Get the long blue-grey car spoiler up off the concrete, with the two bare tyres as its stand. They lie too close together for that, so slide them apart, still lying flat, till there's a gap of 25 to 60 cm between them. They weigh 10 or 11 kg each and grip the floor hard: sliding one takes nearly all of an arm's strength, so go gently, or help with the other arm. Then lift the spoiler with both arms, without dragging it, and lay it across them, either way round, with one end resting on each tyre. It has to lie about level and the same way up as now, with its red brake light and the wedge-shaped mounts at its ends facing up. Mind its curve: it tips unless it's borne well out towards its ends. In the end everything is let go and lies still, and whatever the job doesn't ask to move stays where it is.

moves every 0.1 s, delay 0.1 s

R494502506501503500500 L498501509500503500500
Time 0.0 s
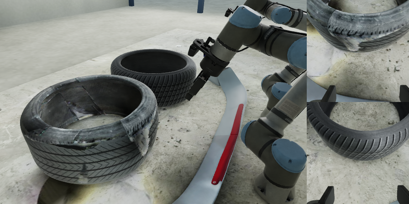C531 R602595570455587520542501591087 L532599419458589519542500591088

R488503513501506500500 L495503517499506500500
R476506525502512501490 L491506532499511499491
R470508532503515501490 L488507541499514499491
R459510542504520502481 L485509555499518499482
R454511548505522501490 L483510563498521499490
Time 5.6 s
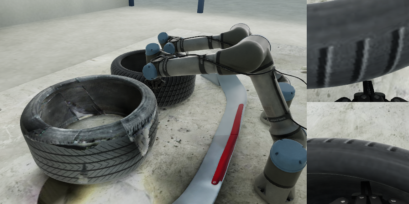C531 R538653673529569566591500459000 L503660544507594534598500480000

R500500499
R499500499 L499498500
hold
hold
L499499501
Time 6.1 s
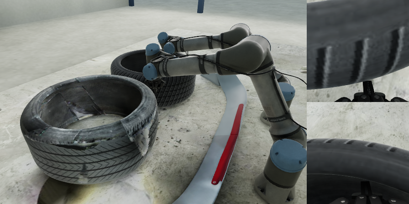C531 R538653672529569566591500459000 L503661543507594534598500480000

L499499502
L499499502
L500501502
L500500500
hold
L501500499
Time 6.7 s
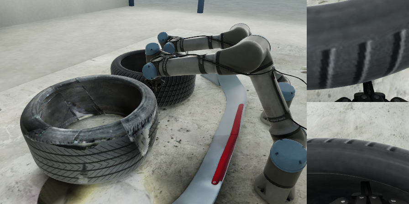C531 R538653672529569566591500459000 L503660544507594533598500480000

hold
R501499502 L501500500
R501497503
R502495504
R503495504
R503495503
R503494504 L500499501
R503494504
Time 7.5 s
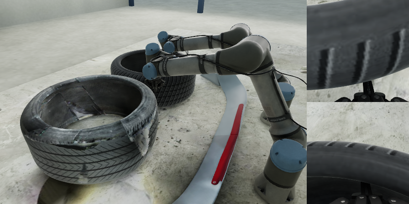C531 R538652673529570566591500459000 L503660544507594534598500480000

R503494504 L500499502
R504494505 L501500502
R504494505 L502500503
R504494506 L502500504
R504494507 L502500505
R505494509 L503500507
R506494510 L504500508
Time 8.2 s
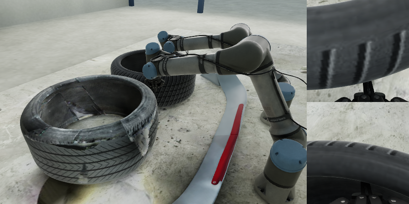C531 R538652673529570565592499460000 L503660544507594533598500481000

R507494512 L504501510
R507494514 L504500513
R508495514 L505500510
R509495515 L504501513
R500500500500500500500 L500500500500500500500
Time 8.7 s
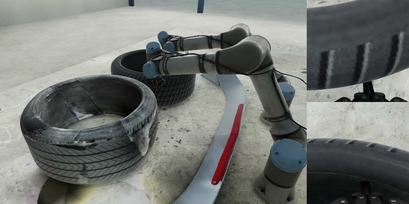C531 R538652674529570565592499460000 L503660545507594532598499481000

R500500500 L500500500
R499501491
R499499494 L501502498
R499498496
R500498500
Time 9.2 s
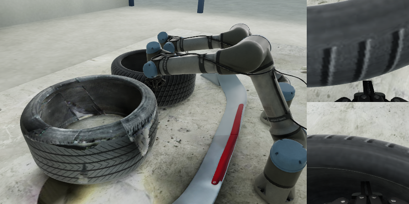C531 R537653672529570565592499460000 L503660545507594532598499481000

R500498500
R501498500
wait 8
R500500501 L500500501
R501499502
R501499502
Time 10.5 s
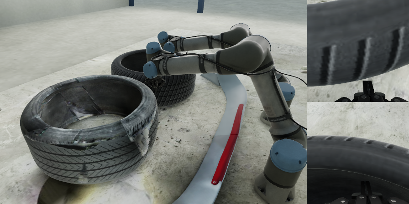C531 R538652672529570565592499460000 L503660544507594532598499481000

R501499502 L500500502
R501499502 L500500502
R501498502 L501501502
R501498502 L501502502
R501498501 L501501501
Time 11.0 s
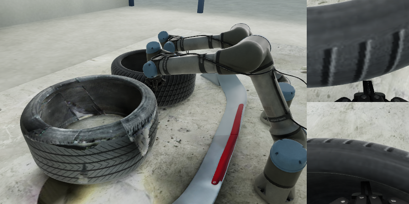C531 R538652673529570565592499460000 L504659545507594532598499481000

R501498502 L500501501
R501498502 L500501501
hold
hold
hold
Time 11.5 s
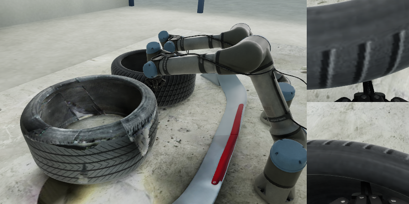C531 R539651674529570565592499460000 L504660545507594532598499481000

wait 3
R501498501501502502500
R501497501501504504500 L500500501
R501497502502505504500
R501496502502504503500
R501496502502503503500
R501498501501503503500 L500500501
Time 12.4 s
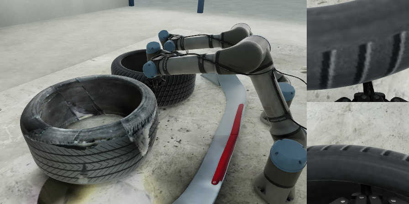C531 R539650674529570565589505455000 L504660545507594532598499481000

R501497501501503503500 L500500502
R501496501
R501496502 L500500502
R501495502 L500500502
R501494503 L500500503
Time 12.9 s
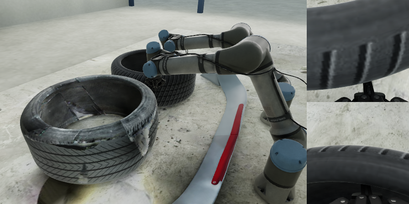C531 R539650674529570565588507453000 L504660545507594532598499481000

R502493503 L500500503
R500500500500500500500 L500500500
R500500500
R499500501 L502498496
L504495492
L503495488
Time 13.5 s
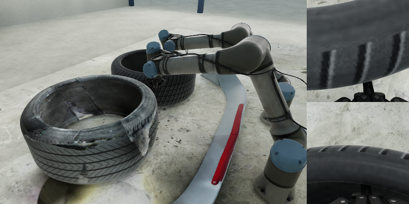C531 R539650674529571564588507453000 L504660545507594532598499481000

L500495491
L499498495
L500498499
L500499499
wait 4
L500500501
L500500502
L500500502
L500500503
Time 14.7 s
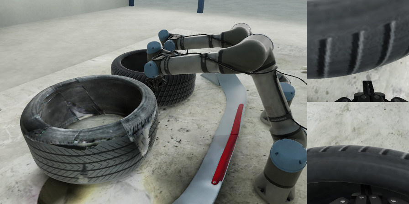C531 R539650674529571565588507453000 L504658542507594532598499481000

L500501503
L500501504
L500502503
L501502504
L501502503
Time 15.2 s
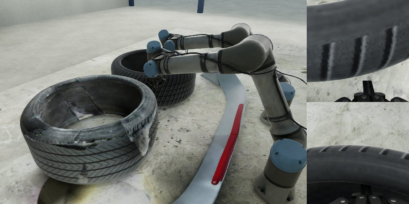C531 R539650674529571565588507453000 L504658543507594533598500481000

L501502503
L501502503
L501503503
L501502503
L500502503
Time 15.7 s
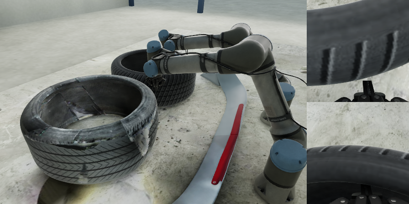C531 R539650674529571565588507453000 L504658545507594533598500481000

L500502503
L501502503
L501502503
L501502503
L500503503
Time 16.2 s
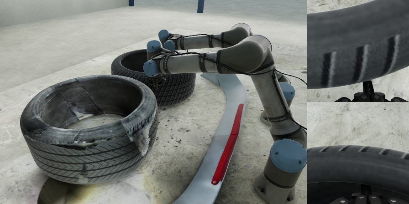C531 R539650674529571565588507453000 L504658545507594533598500481000

L500500500
hold
L501500499
hold
R501498502 L501500500
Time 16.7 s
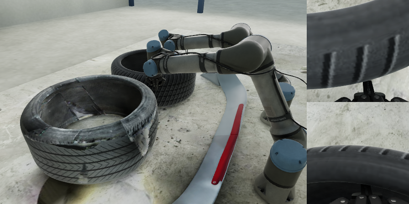C531 R539650674529571565588507453000 L504658545507594532598499481000

R501496503
R502494504
R503492505
R503491506
R504489507 L500500501
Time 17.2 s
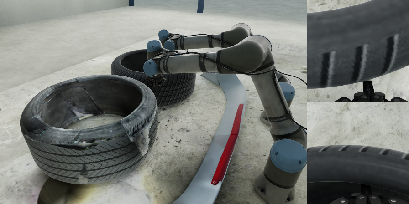C531 R539650674529571564588506454000 L504658545507594532598499481000

R503489507
R503489507 L500500501
R504488508 L501500502
R504486508 L501500502
R504488508 L501500503
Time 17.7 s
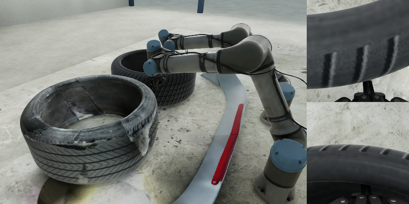C531 R539651674529571564588505454000 L504658545507594532598499481000

R505487509 L502500504
R506487509 L502500505
R506487510 L503500506
R507487511 L502499508
R507487512 L504499508
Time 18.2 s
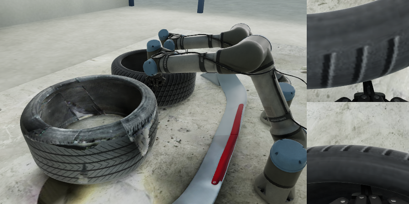C531 R538651675529572564589505454000 L504658546507595532598499481000

R508487513 L503498510
R508487513503501501500 L505499507
R509487514 L504498510
R500500500500500500500 L500500500500500500500
R500500500500500500500 L500500500
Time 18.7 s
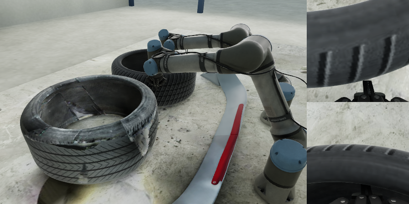C531 R538651676529572564589505454000 L505658546507595531598499482000

R499499495 L501501492
R499497497 L500500488
R499499496 L498498490
L497498495
hold
